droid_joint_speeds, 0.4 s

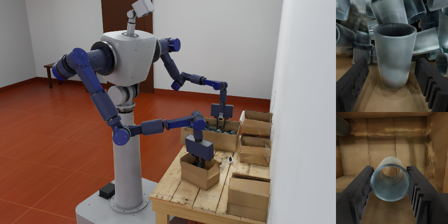R joints -49 97 54 -70 19 91 -40, 484 -25 113, 3 17 -98, 98 -21 0, 27. L joints 74 53 -75 -94 -43 86 59, 332 590 82, 3 -11 -99, -96 -29 0, 41. Base. Head 17 63. Camera 1070 -1253 893, -51 79 -34, 84 54 0

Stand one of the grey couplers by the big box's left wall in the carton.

[-0.07, 0.02, 0.00, 0.28, -0.05, -0.31, -0.09, 0.72, 0.00, 0.02, 0.02, 0.06, 0.02, -0.05, 0.02, 0.49, 0.000, 0.000, 0.000, 0.00, 0.00]
